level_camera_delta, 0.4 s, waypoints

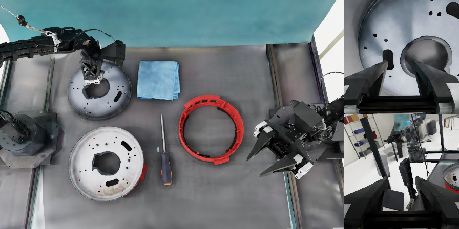R 205 653 110, -83 -4 -56, -55 26 80, 40. L -263 907 490, 0 100 0, 5 0 -100, 37. Camera 958, 1 94 34, 100 -1 0

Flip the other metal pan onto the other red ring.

R499500500500500500500 L499501500501499500493
